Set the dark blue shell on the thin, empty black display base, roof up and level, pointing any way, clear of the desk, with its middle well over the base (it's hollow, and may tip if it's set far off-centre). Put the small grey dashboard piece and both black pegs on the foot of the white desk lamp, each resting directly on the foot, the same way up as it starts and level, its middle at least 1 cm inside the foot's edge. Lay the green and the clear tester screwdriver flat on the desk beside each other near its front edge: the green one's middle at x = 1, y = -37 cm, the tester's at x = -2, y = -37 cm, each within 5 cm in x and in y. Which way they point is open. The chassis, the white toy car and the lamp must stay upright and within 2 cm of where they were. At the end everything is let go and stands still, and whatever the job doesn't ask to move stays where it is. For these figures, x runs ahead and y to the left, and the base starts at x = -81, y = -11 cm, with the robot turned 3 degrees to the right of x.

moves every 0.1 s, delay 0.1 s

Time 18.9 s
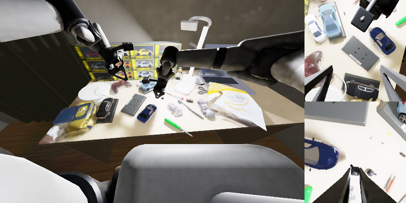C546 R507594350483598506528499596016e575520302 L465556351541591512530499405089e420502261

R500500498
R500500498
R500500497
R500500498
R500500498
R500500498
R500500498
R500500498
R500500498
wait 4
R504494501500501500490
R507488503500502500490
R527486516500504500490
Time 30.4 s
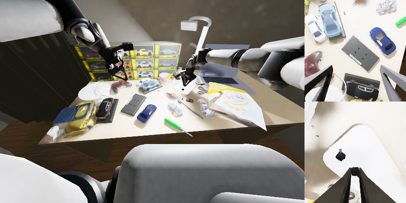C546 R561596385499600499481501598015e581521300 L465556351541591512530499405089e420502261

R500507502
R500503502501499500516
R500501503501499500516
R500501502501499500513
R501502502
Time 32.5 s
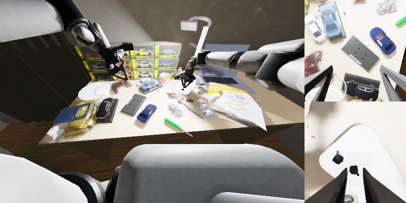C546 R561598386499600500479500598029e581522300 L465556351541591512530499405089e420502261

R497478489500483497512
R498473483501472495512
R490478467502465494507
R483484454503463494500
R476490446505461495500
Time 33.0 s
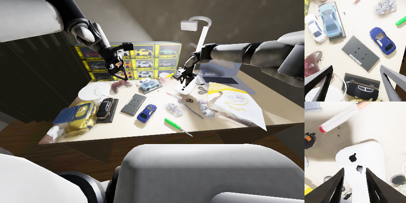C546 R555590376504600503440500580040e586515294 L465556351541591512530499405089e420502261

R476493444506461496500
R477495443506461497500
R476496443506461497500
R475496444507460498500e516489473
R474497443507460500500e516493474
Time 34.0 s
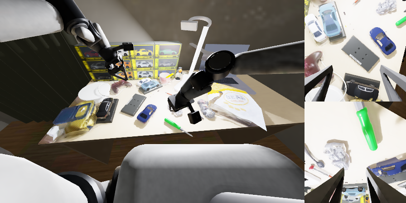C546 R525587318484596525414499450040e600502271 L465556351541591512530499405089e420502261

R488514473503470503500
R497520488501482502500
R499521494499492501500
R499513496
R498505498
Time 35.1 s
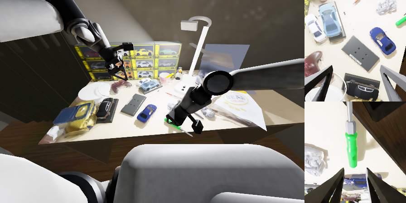C546 R521595309473594521437499422040e602507272 L465556351541591512530499405089e420502261

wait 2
R504503499
R508506497500501500500
R509511498
R507513500
R503513500e497500502
R501511501e495498503
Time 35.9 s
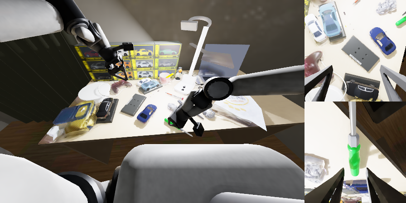C546 R524600308473594521436499423040e603509271 L465556351541591512530499405089e420502261

R500505502
R498499504
R499499502501500500493
R499499502501500500493
R499499502501500500486
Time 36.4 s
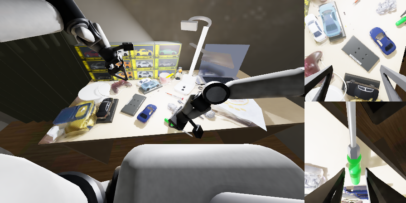C546 R524603308473594520436498423035e602508272 L465556351541591512530499405089e420502261

R500498501501500500486e495492499
R500498502501500500486e494491498
R500496502501500500488
R497487500500500500493
R497478496500500500493
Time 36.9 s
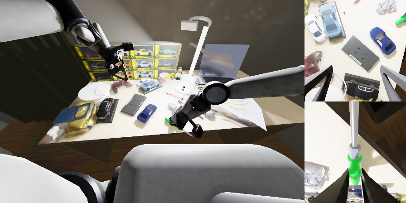C546 R524602309474594521435499424020e601506271 L465556351541591512530499405089e420502261

R498473498501499500493
R499473500
R500484501
R499493500e497492495
R499497499e497494497
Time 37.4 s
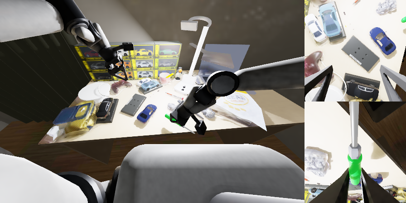C546 R524593308473594521436499423020e600502267 L465556351541591512530499405089e420502261

R500497500
R499498500
R499498500
R499498500
hold
R499498500
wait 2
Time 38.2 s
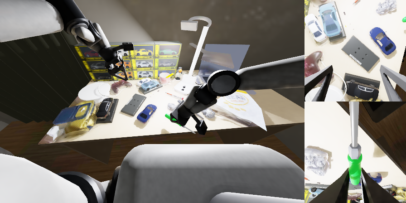C546 R524593308474594521436499423020e600500266 L465556351541591512530499405089e420502261

hold
R501496502500505500490
R502492503500511500490
R511488505501522499490
R519486504501530499490
R534486504501535499490
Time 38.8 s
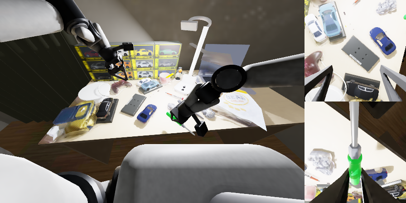C546 R525589308477594525421497439020e601499261 L465556351541591512530499405089e420502261

R546489504501538498490
R555493506501541498490e508499447
R557497505501540499490e505503451
R558498507501540498490
R559498509501541498490
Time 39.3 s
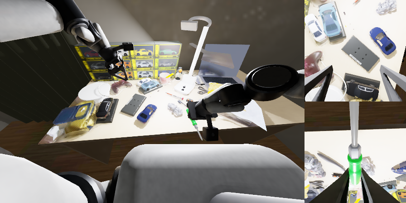C546 R548586309499595532400498502020e604498240 L465556351541591512530499405089e420502261

R557500505500541499490
R558502503500541499490
R558501503500540499490
R558502501499540499490
R553506501498540499490
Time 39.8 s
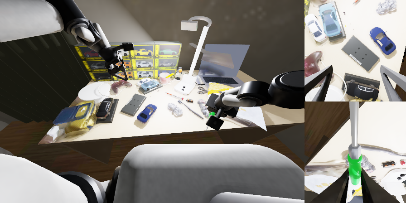C546 R576585314521594527426498567020e606502228 L465556351541591512530499405089e420502261

R547510501498540499490
R533517498497536500490
R520520499498533500490
R508521498497524500490
R502520500498516499490
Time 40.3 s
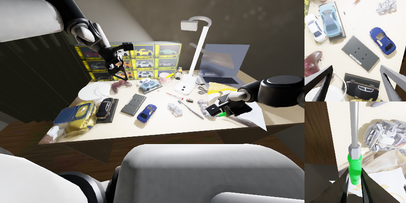C546 R594591314533594507484499599020e607502236 L465556351541591512530499405089e420502261

R499519500499507500490
R500521498
R500520497
R500518498
R500513497
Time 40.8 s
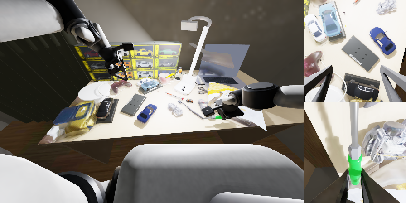C546 R595599314533594503494499600020e608503245 L465556351541591512530499405089e420502261

R501509497
R501504499499500500514
R500502499499500500511
R500501498499500500508
R500502498
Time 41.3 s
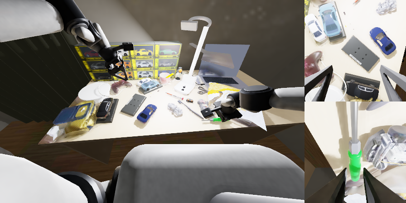C546 R595601314533594503494499600030e608503247 L465556351541591512530499405089e420502261

R500502498
R500502498
R500502498
R500502498
R500502498
R500501498
hold
R499493499
R498484498
R494472503500504505506
R491463510500509510506
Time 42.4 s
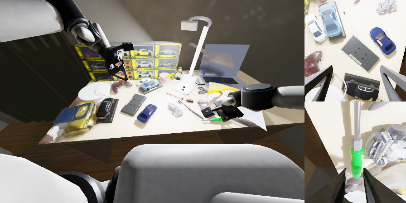C546 R594598313532595501495501600031e607503246 L465556351541591512530499405089e420502261

R477468527501512513500
R464479538501513514500
R452494541500511514500
R449503540501510514500
R451506540502511514500
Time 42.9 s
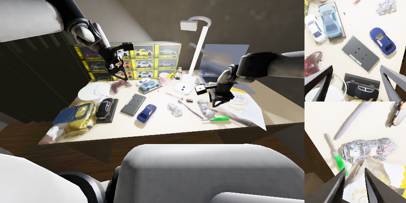C546 R578586329509600499516500599035e606502256 L465556351541591512530499405089e420502261

R451505541502511514500
R451505541502511513500
R450505541503511513500
R450506540504511512500
R451508540504510511500
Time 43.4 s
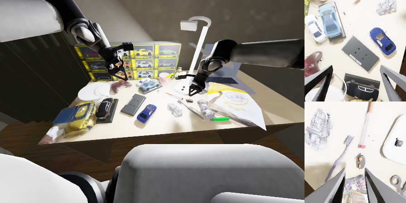C546 R554586351485599506537499593035e602512278 L465556351541591512530499405089e420502261

R459516531504510512500e492541532
R467522524505511513500e499546521
R484528508502507508500
R495527499499503503500
R499512499
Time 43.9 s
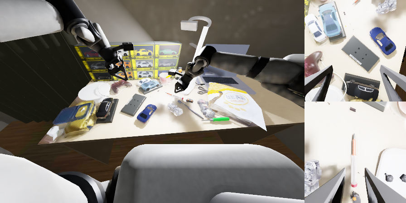C546 R540593364471594517551501586035e599527290 L465556351541591512530499405089e420502261

R498503501
R499499502
R499499502
R499499502
R499499502
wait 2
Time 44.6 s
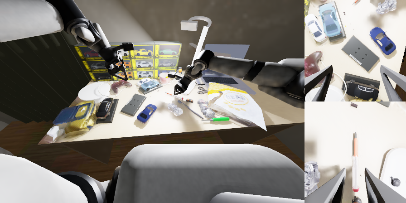C546 R539596363470594516551501586035e599530290 L465556351541591512530499405089e420502261

hold
R503507498
R505515496
R504519497
R503523496
R502515498
R502508499
